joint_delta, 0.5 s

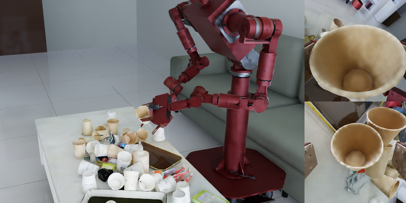R joints -72 110 69 -83 -57 39 -38, 333 -105 101, 63 -7 -77, 76 -15 63, 74. L joints 46 91 -52 -88 -17 23 -25, 424 94 285, 67 -65 -36, -35 -70 62, 71. Camera 964 1673 955, -33 -88 -34, -94 35 0

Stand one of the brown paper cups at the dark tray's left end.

R500500500500500500500499 L606569394711641250811499
